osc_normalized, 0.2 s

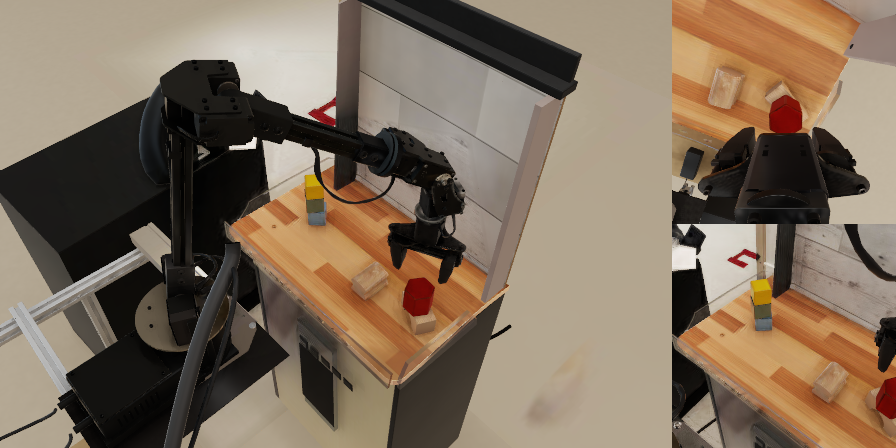R 275 -144 118, -1 0 -100, 40 -92 0, 56. Camera -154 -444 728, 47 51 -72, 73 -68 -1

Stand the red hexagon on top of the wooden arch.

done
